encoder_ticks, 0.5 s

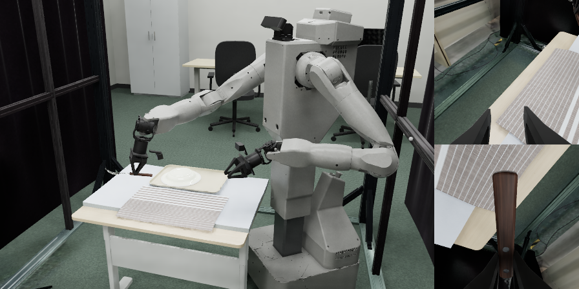R joints -60 -5 57 46 68 50 65, 798 32 201, 26 4 -96, 5 100 6, 13. L joints -24 44 -15 -131 45 18 -40, 450 244 227, 93 1 -38, 2 -100 2, 31. Camera 1003 1642 906, -32 -88 -34, -94 34 0
1364,1992,2693,2572,2821,2614,2786,13,1776,2548,1872,554,2558,2248,1593,31

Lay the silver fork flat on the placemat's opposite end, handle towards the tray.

1467,1899,2765,2838,2819,2596,2830,0,1776,2548,1872,554,2558,2248,1593,32
